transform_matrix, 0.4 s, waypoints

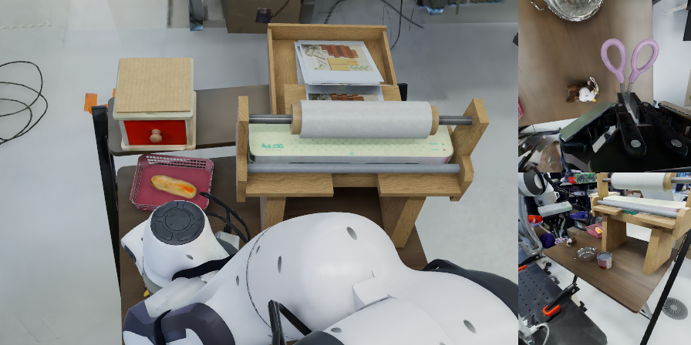R 489 279 100, 4 10 -99, -100 6 -3, 15. Camera 136 190 1093, 54 -7 -84, -4 -100 6
matrix: -0.060 -0.997 0.038 0.489 -0.993 0.064 0.103 0.279 -0.105 -0.032 -0.994 0.100; gripper: 0.015

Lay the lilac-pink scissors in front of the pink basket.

matrix: -0.153 -0.987 0.045 0.633 -0.982 0.157 0.104 0.310 -0.110 -0.028 -0.994 0.094; gripper: 0.000
